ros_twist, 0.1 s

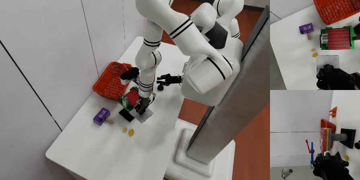R 215 -67 131, 91 43 -1, -1 -2 -100, 26. L 218 205 172, 4 5 -100, -38 -92 -6, 22. Camera 59 662 912, 25 -59 -77, -92 -39 0

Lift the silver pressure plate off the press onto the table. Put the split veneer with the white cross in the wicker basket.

right_twist: {linear: {x: 0.001, y: -0.003, z: 0.008}, angular: {x: -0.02, y: -0.02, z: 0.01}}
right_gripper: {position: 0.025}
left_twist: {linear: {x: -0.080, y: 0.147, z: -0.191}, angular: {x: -0.04, y: 0.07, z: 0.01}}
left_gripper: {position: 0.009}
